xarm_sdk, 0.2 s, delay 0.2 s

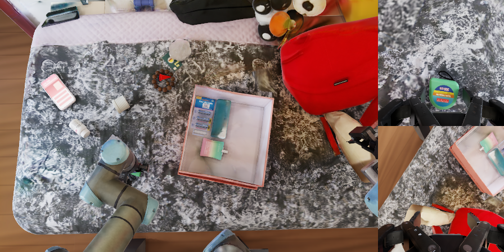R 396 -500 397, 9 -11 -99, 79 61 0, 88. L 391 182 24, -10 2 -99, 18 98 0, 72. Camera 328 -37 1097, 21 0 -98, -2 -100 0
right.set_servo_cartesian([395.5, -500.0, 397.2, 180.0, 8.3, 127.4])
right.set_gripper_position(850)
left.set_servo_cartesian([390.8, 181.8, 23.8, 180.0, -6.0, 169.8])
left.set_gripper_position(698)

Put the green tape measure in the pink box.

right.set_servo_cartesian([395.5, -500.1, 397.1, 180.0, 8.4, 127.5])
right.set_gripper_position(845)
left.set_servo_cartesian([389.7, 181.9, 14.4, 180.0, -6.0, 169.8])
left.set_gripper_position(292)
